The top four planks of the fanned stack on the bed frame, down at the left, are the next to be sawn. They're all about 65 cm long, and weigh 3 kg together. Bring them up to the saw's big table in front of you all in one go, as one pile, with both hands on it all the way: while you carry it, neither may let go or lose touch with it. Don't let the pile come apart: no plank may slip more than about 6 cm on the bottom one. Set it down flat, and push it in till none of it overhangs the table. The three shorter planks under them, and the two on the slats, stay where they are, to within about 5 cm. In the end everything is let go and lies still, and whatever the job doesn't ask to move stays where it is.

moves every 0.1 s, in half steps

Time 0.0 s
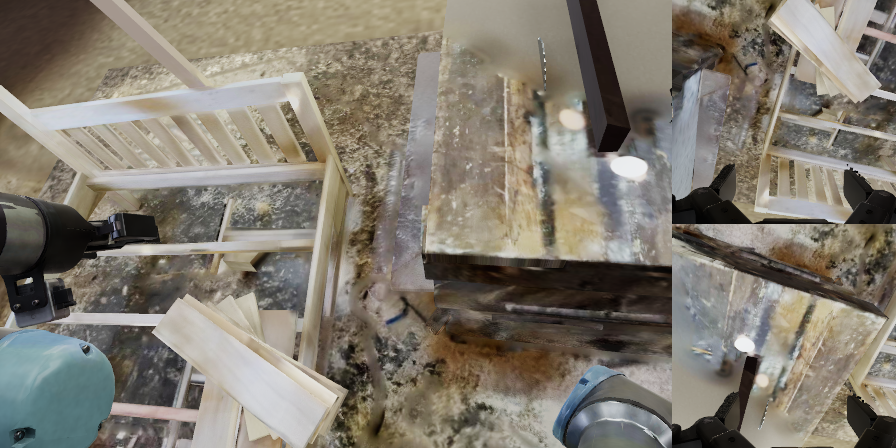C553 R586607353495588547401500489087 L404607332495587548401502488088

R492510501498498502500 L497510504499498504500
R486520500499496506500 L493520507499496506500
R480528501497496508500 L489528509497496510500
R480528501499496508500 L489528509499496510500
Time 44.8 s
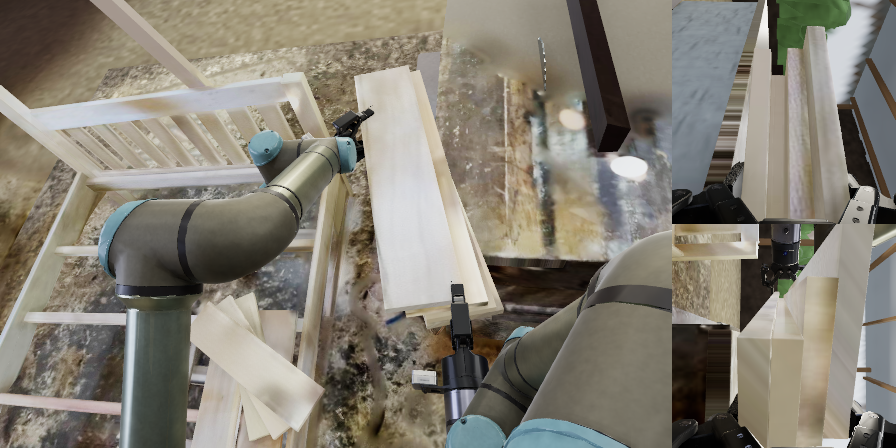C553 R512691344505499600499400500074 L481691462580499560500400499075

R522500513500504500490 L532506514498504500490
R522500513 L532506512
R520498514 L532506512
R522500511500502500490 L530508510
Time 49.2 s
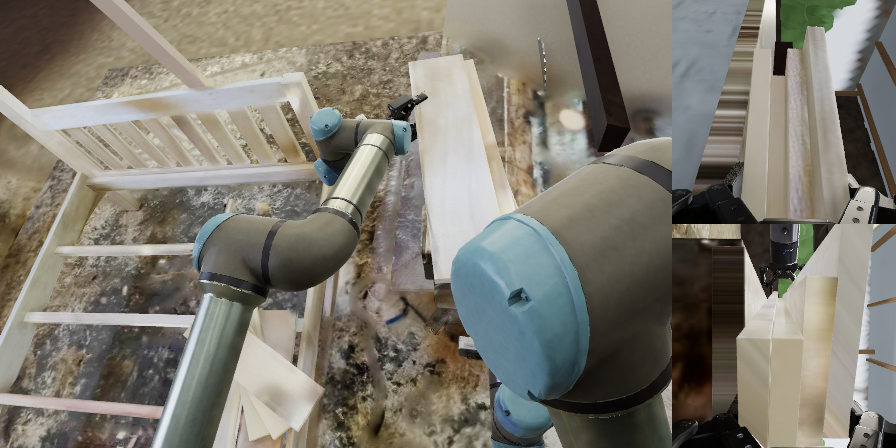C553 R536700357513500599500400500074 L514700478584500554500400500075

L502504498
L502504498
L502504498
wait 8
R500504502 L502508498
R500508502 L502512498
R500512500 L502516498
R500512500 L502516498
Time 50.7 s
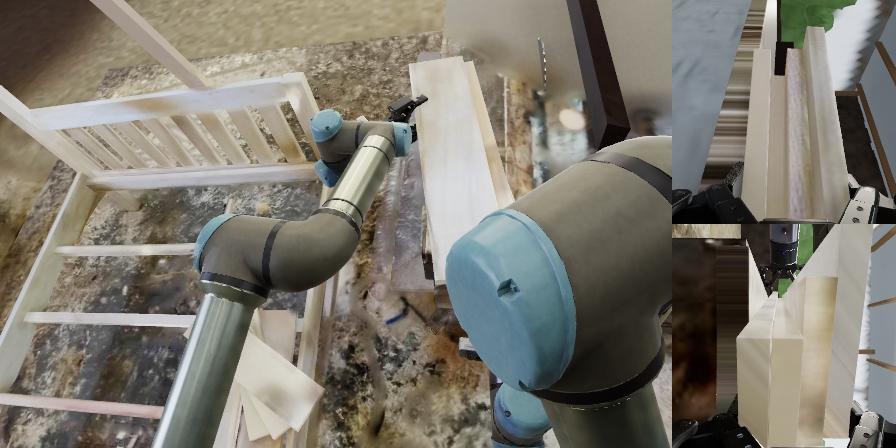C553 R536702357513500599500400500074 L514702478584500554500400500075

R500510500 L502514498
R500508500 L502514498
R500506500498502500514 L500514498498502502514
R500504500498502500513 L500512498498502502513
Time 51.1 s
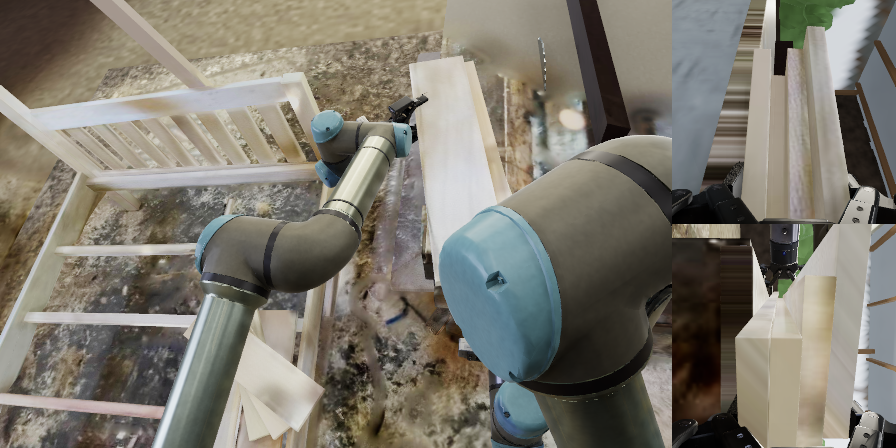C553 R536703358514500599500400500077 L514702478585500553500400499076

R500504500498500500513 L500514498498500502513
R500502498500500500507 L498512498498498500509
R501506496 L496512499
R501508494 L496508497
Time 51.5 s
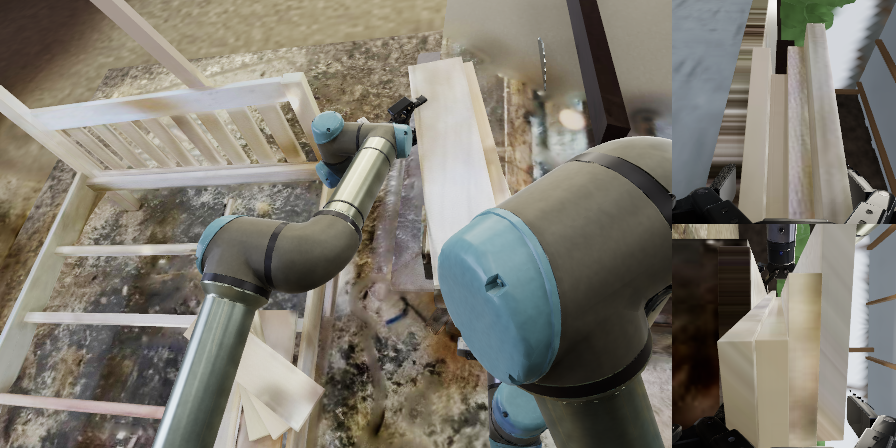C553 R536703358514499599501400499087 L515703477585500553500400499087

R500508484 L487510494
R499508476 L480508488
R498506466 L474506485
R498506466 L472504486
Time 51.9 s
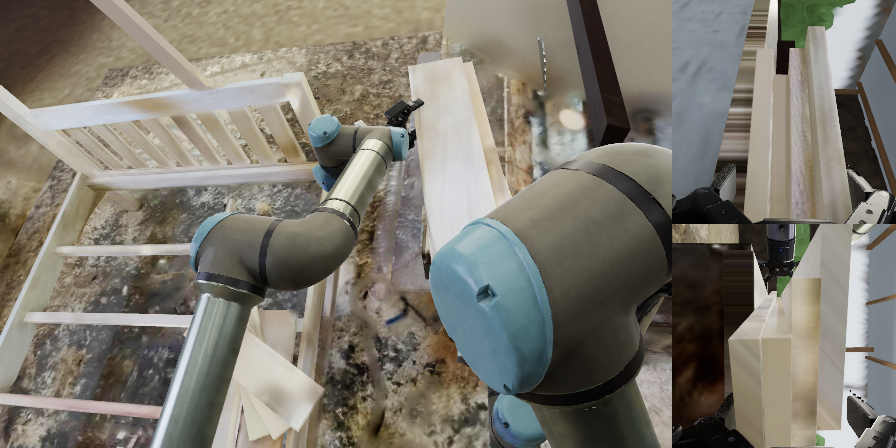C553 R535703354514499599501400499087 L512704476585500553500400499087

R497504462 L472504486
R498504470 L476504487
R498506470 L476504487
R498506470 L474506487
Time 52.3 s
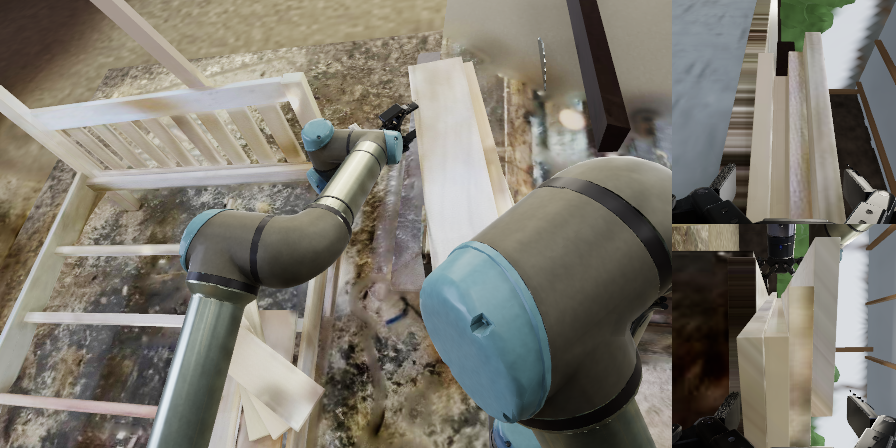C553 R534703349514499599501400499087 L508704473585500553500400499087

R497506464 L470506484
R500504470 L476506487
R501506480495500495500 L489504481495502507500
R503506492493500493500 L501504476490502513500
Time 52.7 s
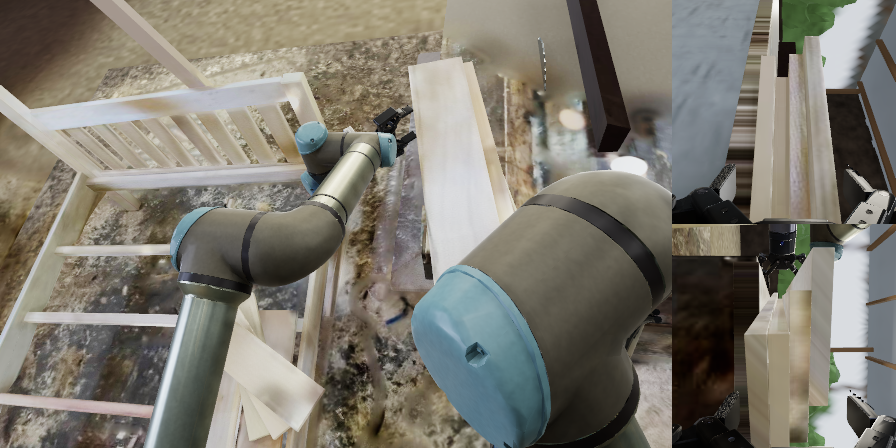C553 R534703345514500599500400500087 L505704470585502553502400501087

R501506496491500491500 L506502467486504520500
R500504498493500495500 L505500477490502513500
R501504496491500493500 L507502477492502513500
R501504496489500489500 L509504475492502515500
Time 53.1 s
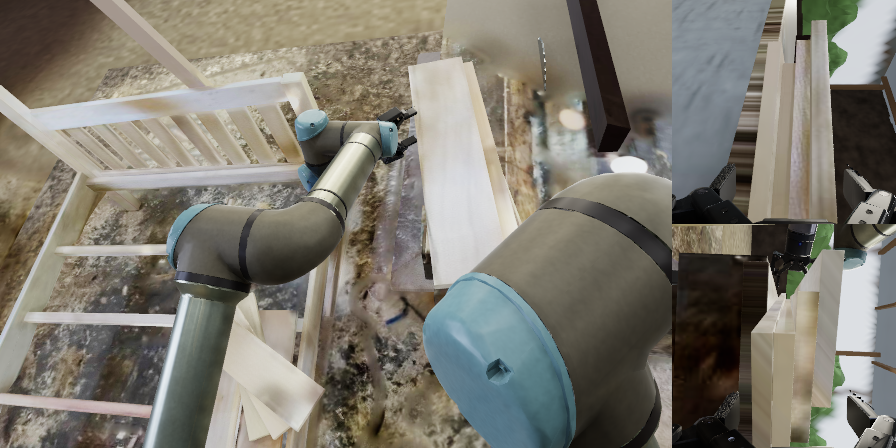C553 R534704345514503599496400504087 L506704467585511551510401506087

R501504496486500488500 L510504466488502520500
R501504496491500489500 L505504477490502515500
R501506496491498489500 L507500477490502513500
R501506494488498487500 L509502475490502515500
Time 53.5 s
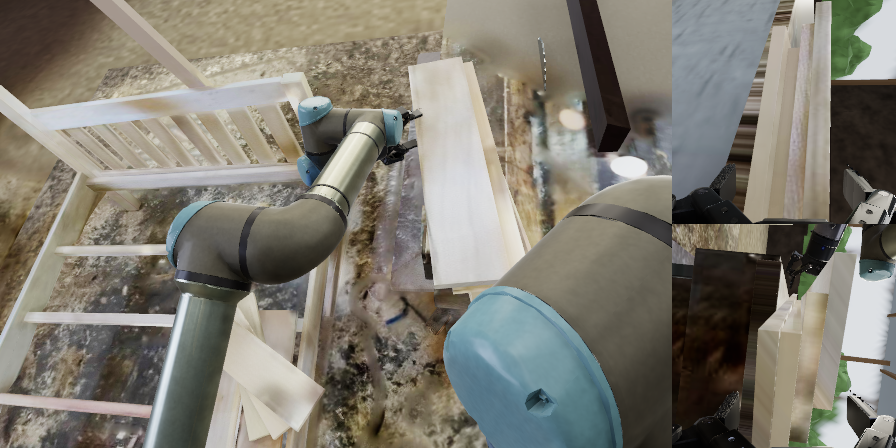C553 R534704344513509599489401511087 L509703462584524548521403511087

R501506494484498486500 L512508466488502518500
R501504496489500489500 L507502475492502515500
R503506496489498489500 L507502477492502513500
R501506496488498487500 L509502475490502515500
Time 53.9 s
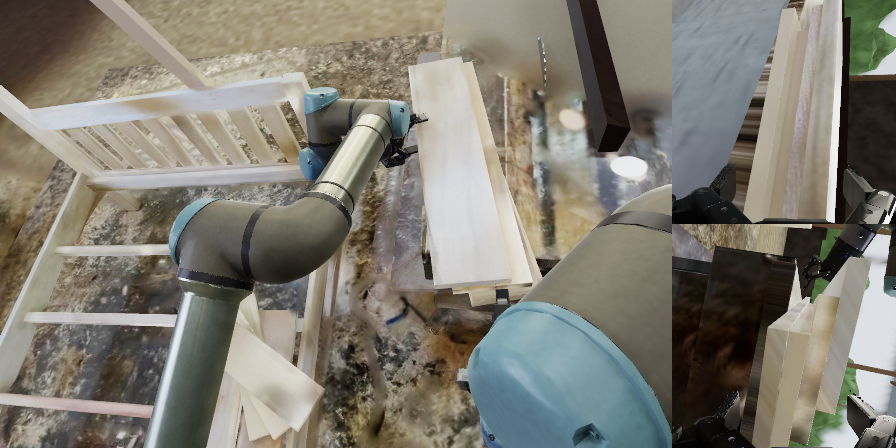C553 R534705344513515598482403518087 L510703457582534546530406516087

R501506494484496486500 L512504468488502518500
R501504496489498489500 L509500475492502515500
R503506494486496488500 L509502475492502515500
R503506494486496486500 L511502472490502515500
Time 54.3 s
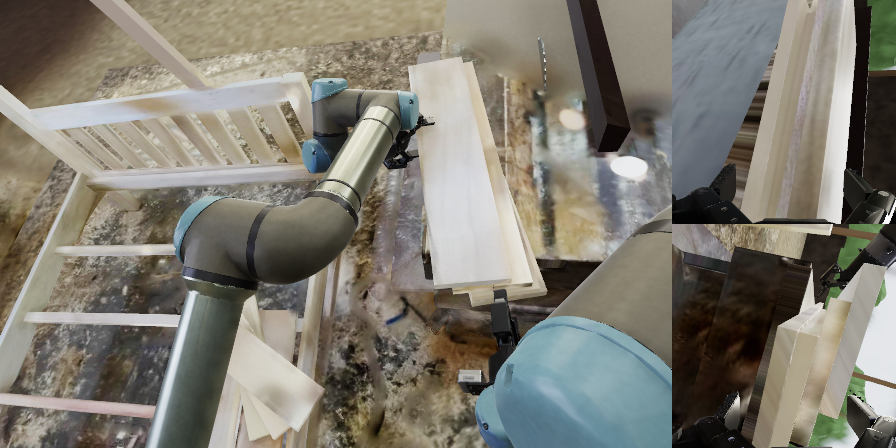C553 R534706343513522597475406525087 L513703452579544542539410520087

R501506494484496484500 L512502470490502517500
R501506492482496482500 L510504481493500511500
R503508492479494481500 L507502493
R503508490477490477500 L508502499
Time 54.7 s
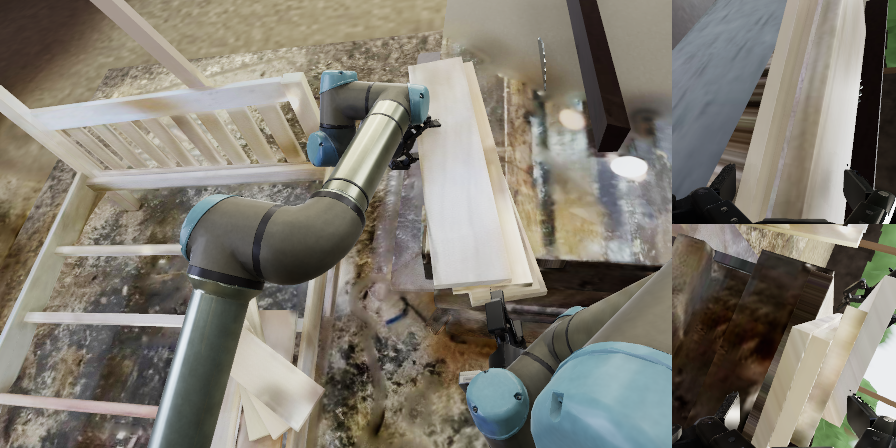C553 R534706342512531594464413534087 L515702450577550541544413522087

R505508491477490477500 L508504497
R503508492477490477500 L507510495
R505508489477490479500 L506510497
R503508490475488479500 L506508497
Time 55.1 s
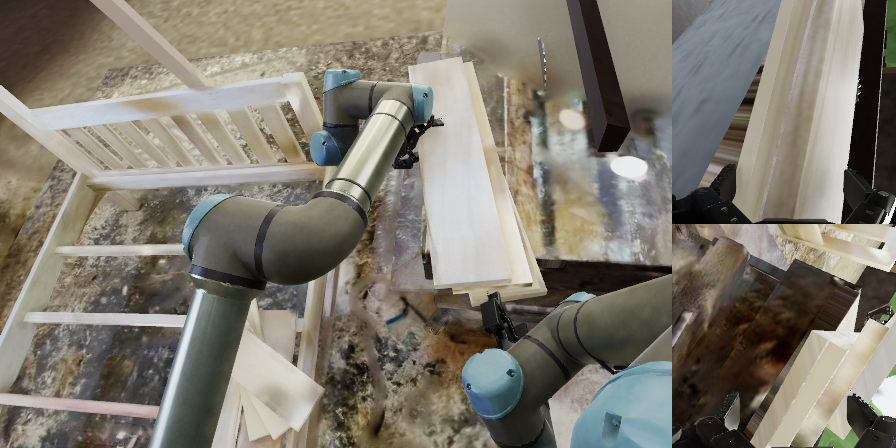C553 R534708341511543590450424542087 L517702450577549541544413522087

R505508489475488479500 L508508497
R505508491477486479500 L505514495
R505508489477486479500 L506510497
R505508491477484481500 L506510497
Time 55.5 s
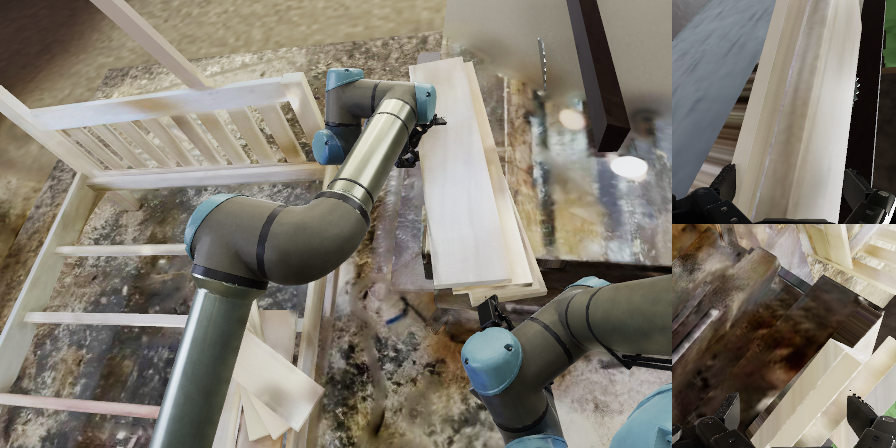C553 R534709339509554584438437547087 L518702450577549541544413522087

R505508491475486481500 L508512497
R507508491477484481500 L509514495
R505506489477484481500 L509514495
R507508491477482481500 L509514495
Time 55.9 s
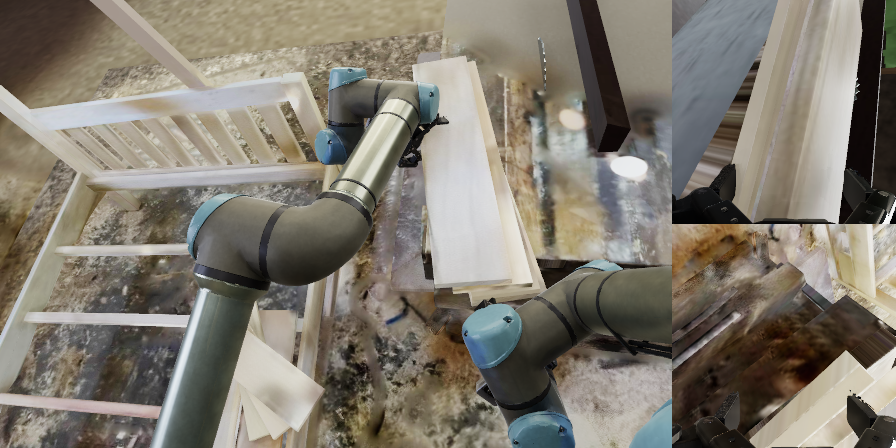C553 R535710338508563578428450548087 L519702450577549541544413522087

R507508491478482483500 L511512494
R507508493478480483500 L515512494
R507506491478480483500 L517514494
R507506493478480483500 L519514493
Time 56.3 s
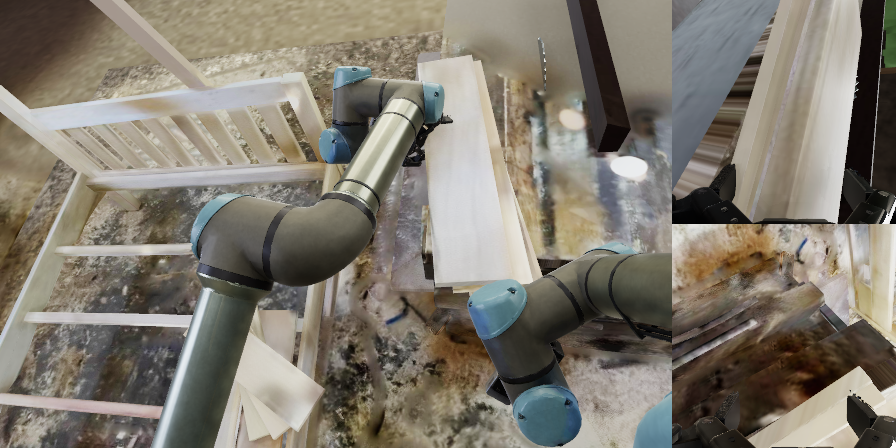C553 R536711337506573568417466544087 L522702450577549541544413522087

R507508493478480485500 L521514493
R507508495478478485500 L521514493
R507508495476478485500 L523514493
R509506495476476485500 L521514493
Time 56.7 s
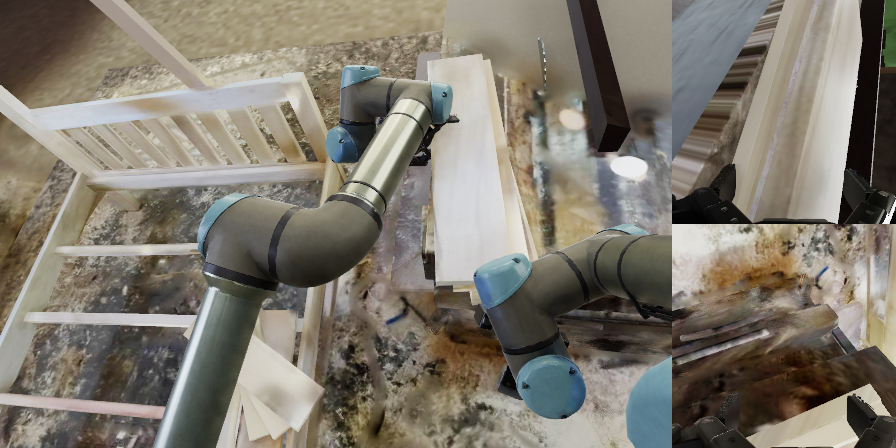C553 R537712337505581559409479535087 L526702450577549541544413522087

R509508495478478487500 L521514493
R507506495485484492500 L513514494
R505506495487486494500 L513514494
R505504495485486494500 L511514494
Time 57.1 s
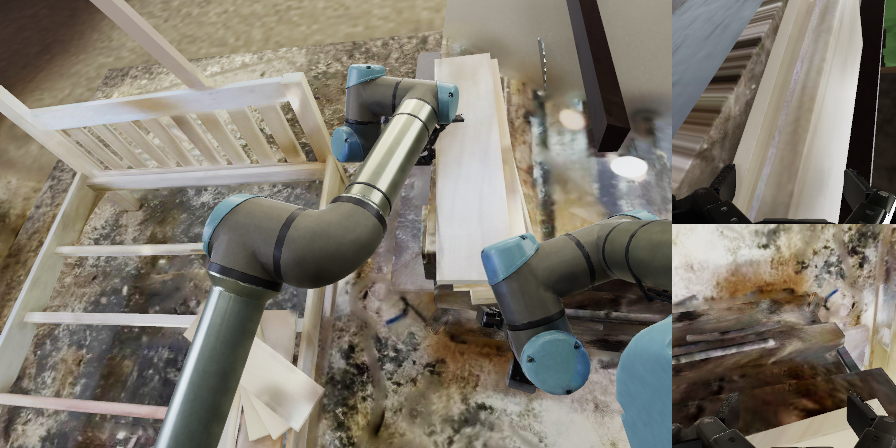C553 R538713337503586552405487527087 L528702450577549541544413522087

R508504497485484492500 L513512494
R506506497485486492500 L513514494
R507506495487486492500 L511514494
R505506495487486494500 L513514494
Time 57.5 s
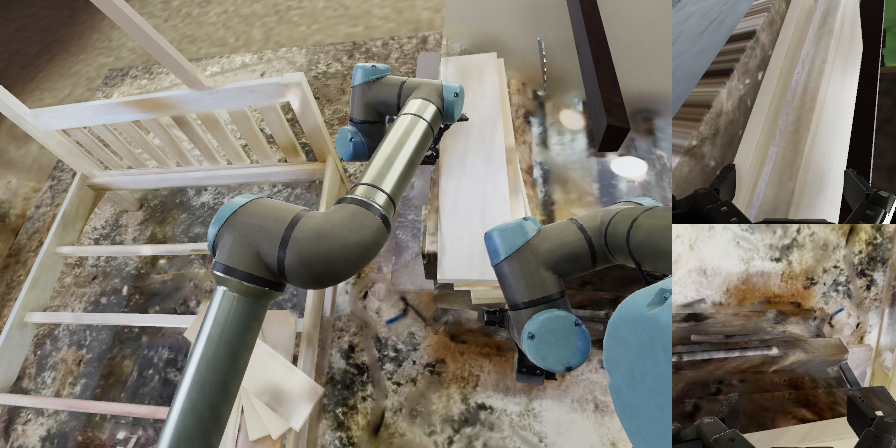C553 R539714337502589545402493519087 L531702450577549541544413522087

R505504495489488495500 L509514495
R503504496491490495500 L509514495
R503504496491492495500 L509514493
R505504495492492497500 L509514493
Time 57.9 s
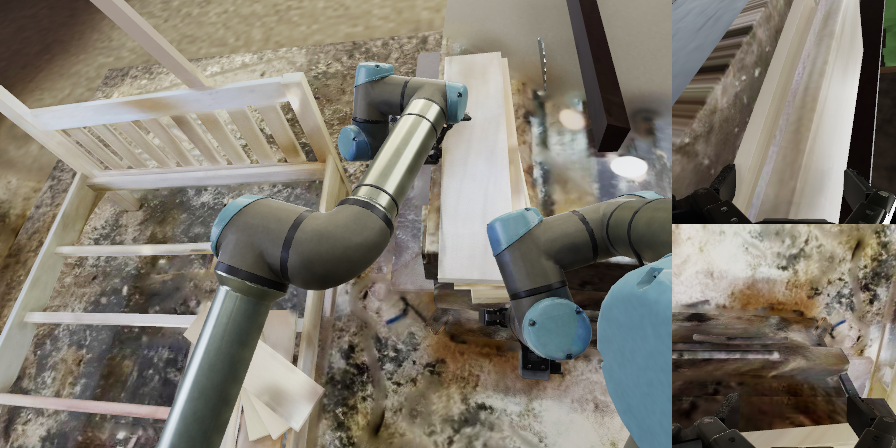C553 R539714338502591541401496513087 L532702450577549541544413522087

R505502495492494497500 L507514493
R503502496494494497500 L507512495
R503502496494494497500 L505512495
R503502494494496499500 L505512495
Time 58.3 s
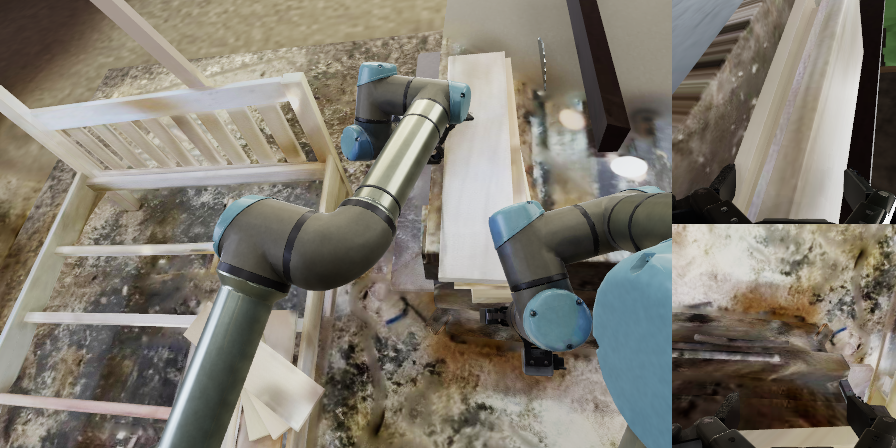C553 R540714338502592539400498510087 L533702450577549541544413522087

R503502494494496499500 L503512494
R501502494 L505512493
R503502496496496497500 L507512493
R503502496 L507512495
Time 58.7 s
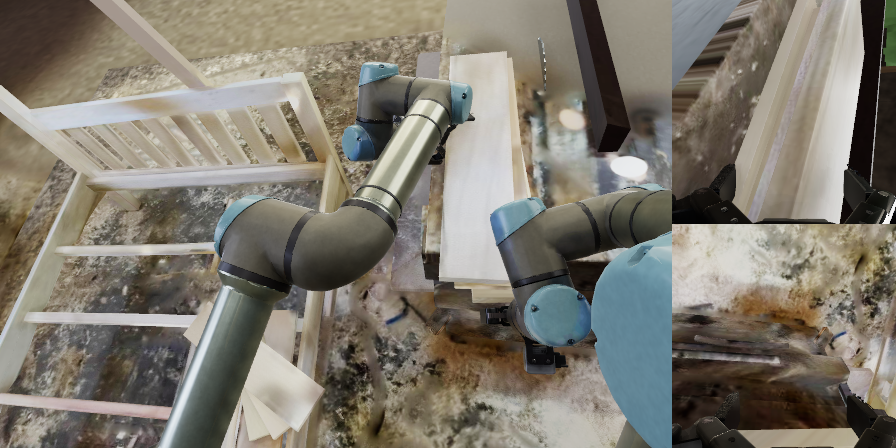C553 R540714338501593537400499507087 L534702449577550541544413522087

R503502496496496499500 L507512495
R503502494496496499500 L505512495
R503502494494496499500 L505512495
R503502494494496499500 L505512495
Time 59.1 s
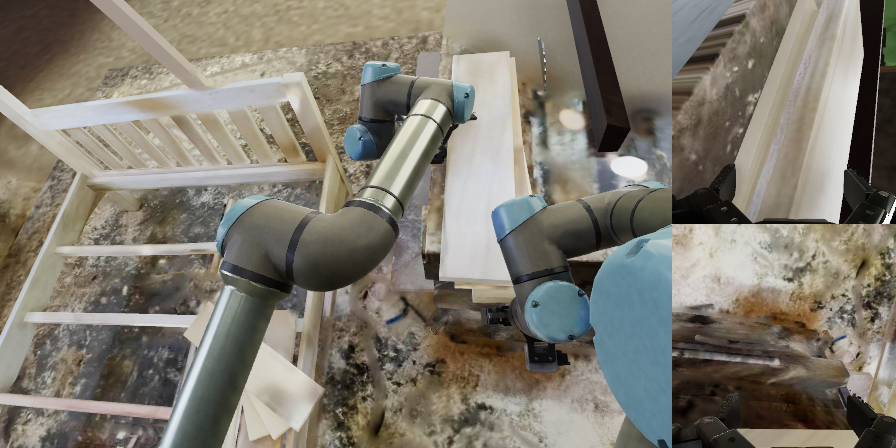C553 R540714338501594535400499505087 L535702449577549541544413522087

R501502496 L503514494
R501502494 L501514494
R501502494 L501514494
R501502494 L499508496
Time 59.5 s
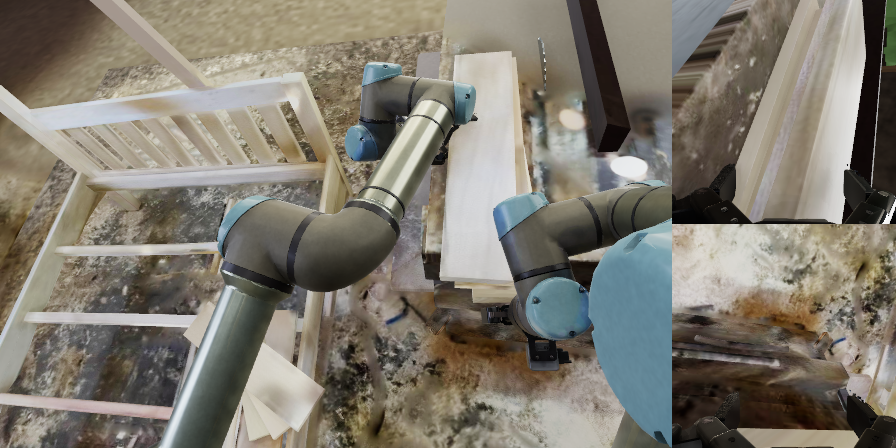C553 R540715338501594535400499504087 L535702449577550541544413523087

R501502494 L499508496
R501502494 L499508496
R501500494 L499508496
R501500494 L499510496
R501500494 L499510496
R499502496 L499508496
R499502496 L500506498
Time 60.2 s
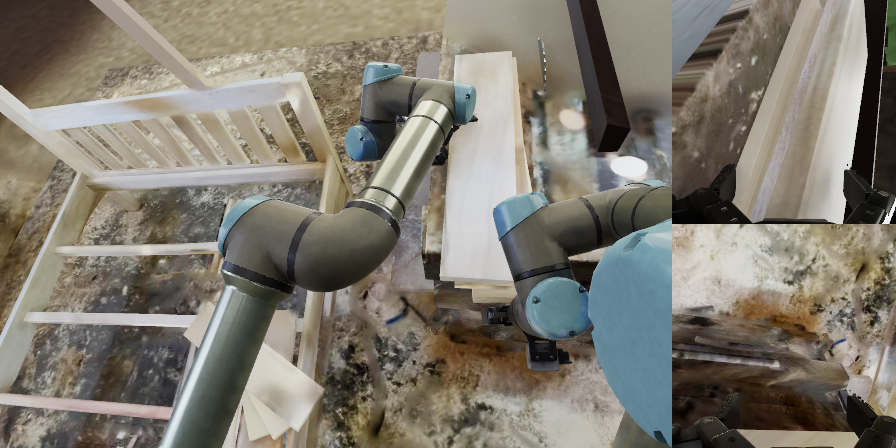C553 R540715338501594534400499504087 L536703449577550541544413523087

L500504498
L500504498
L500504498
hold
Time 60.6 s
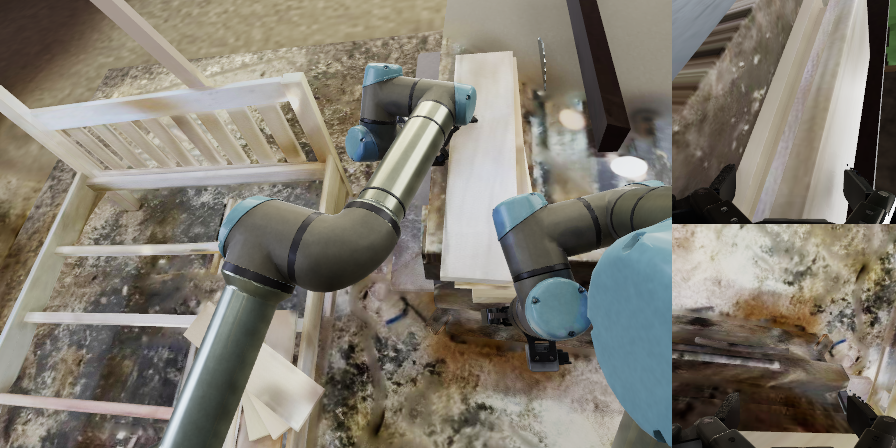C553 R540715337501594534400500504087 L536703449576550540545414523087

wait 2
R495498505 L498498498
R487498508 L494496497
R481498512502504500500 L487490494
R479500513 L483486492
R482500516500506500500 L477480493
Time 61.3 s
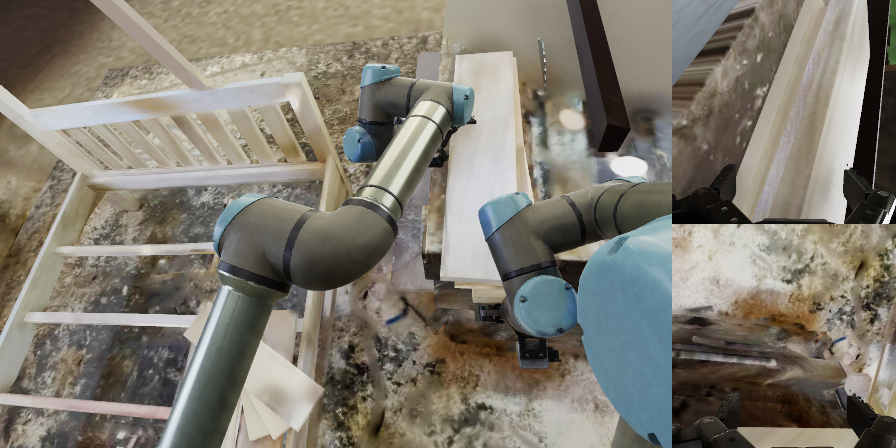C553 R537715339502594534400500506087 L534702447576551540545414524087

R484500518500506500500 L475478491
R490498517500506500500 L470478490
R494498515 L470478490
R500498512 L470478490
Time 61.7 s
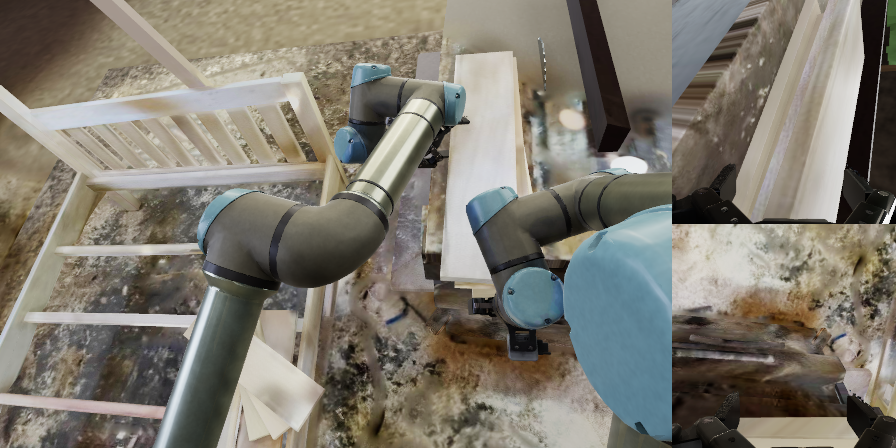C553 R535714342503594534400500509087 L530700445576551540545414524087

R501500510 L473478491
R501500510 L470478490
R501500510 L470478490
R501500510 L470478490
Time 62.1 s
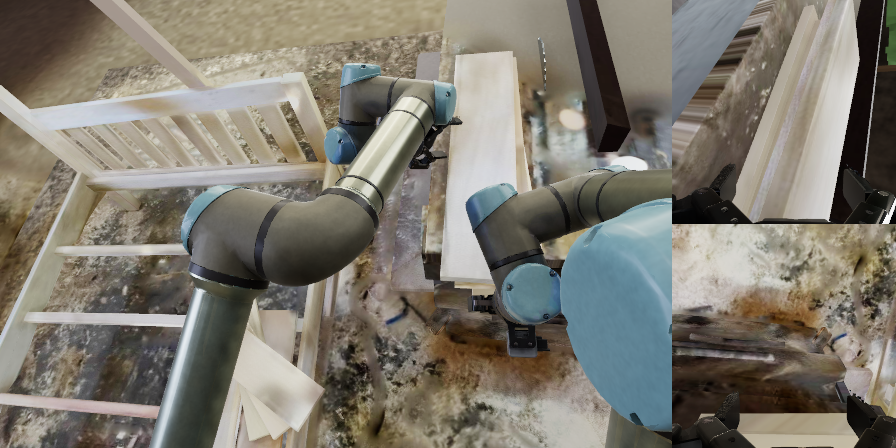C553 R536715343503594534400500509087 L526697443576551540545414524087

R502500512 L473478491
R500500514 L472478489
R500498514 L470478490
R502498518 L473480491
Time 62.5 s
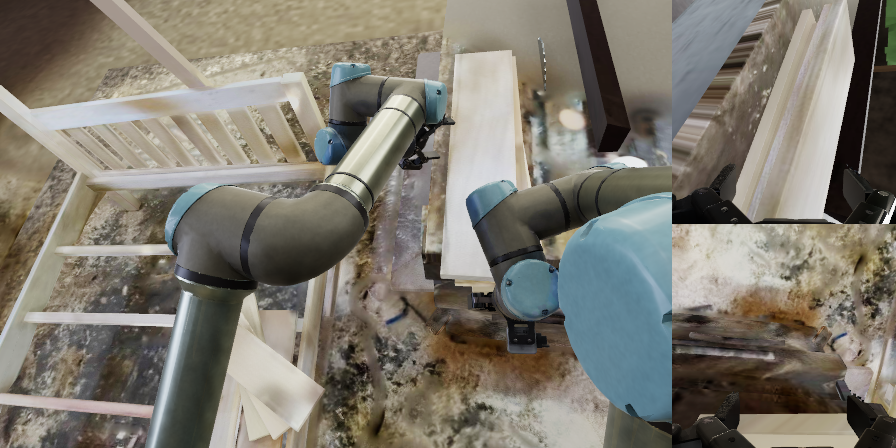C553 R536715345503594534400500509087 L521694440576551540545414524087

R503498520 L477482493
R503498526 L485488496
R502498528 L492492499
R504498534 L494496503
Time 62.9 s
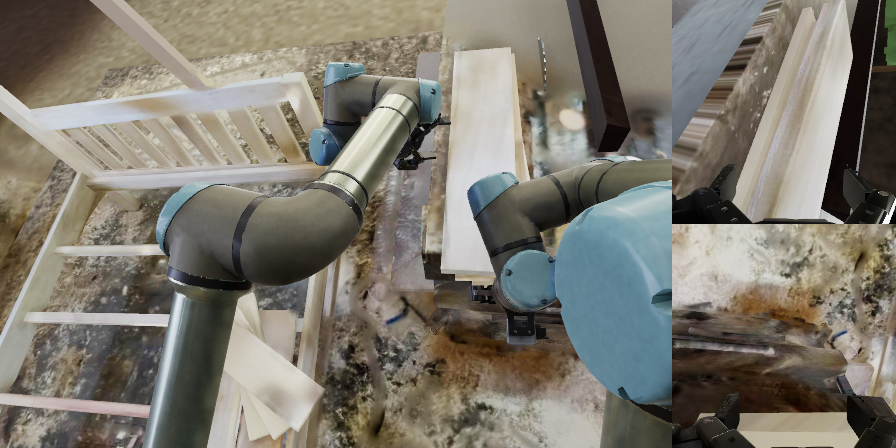C553 R536714348503594534400500509087 L519692440576550540545414524087

R505498536 L496496502
R505496538 L496496502
R505496538
R505496538
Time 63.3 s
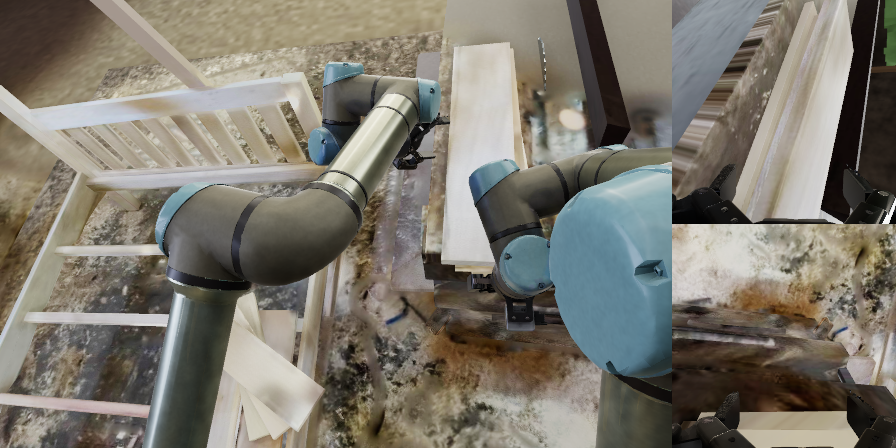C553 R537714354503594534400500509087 L519692440576550540545414523087

R505498538
R505498538
R505498538
R507496539
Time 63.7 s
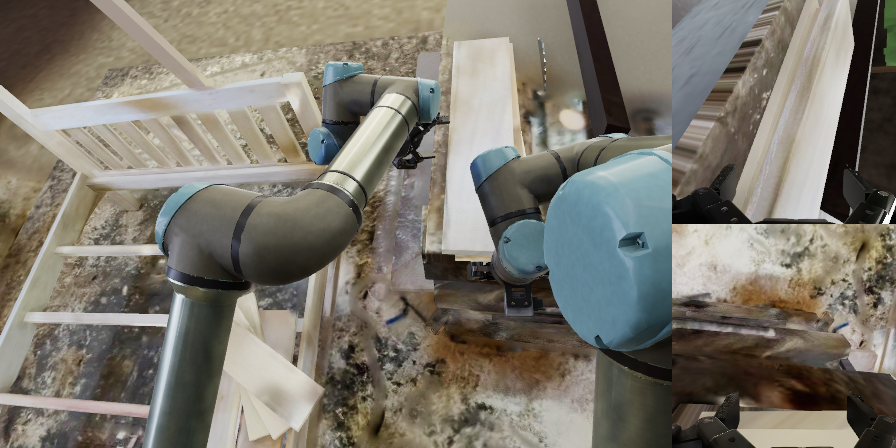C553 R538714360503594534400500509087 L519692440576550540545414523087

R507496537
R507498537
R505498538
R505498538
